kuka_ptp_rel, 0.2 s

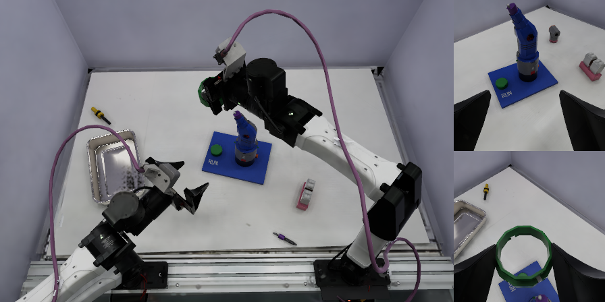R joints 44 98 96 -10 1 -4, 388 68 346, 70 68 -22, 70 -71 6, 66. L joints -44 22 18 5 -1 1, 199 125 231, 74 -67 1, -68 -74 1, 86. Camera -155 47 969, 50 -1 -87, -1 -100 1

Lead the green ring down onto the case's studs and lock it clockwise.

R: PTP_REL {A1 -1.98, A2 -2.40, A3 -0.28, A4 -3.39, A5 -1.41, A6 -0.79}
R: GRIP(24.8)
L: PTP_REL {A1 0.26, A2 0.02, A3 0.16, A4 -0.06, A5 0.26, A6 0.00}
L: GRIP(86.0)
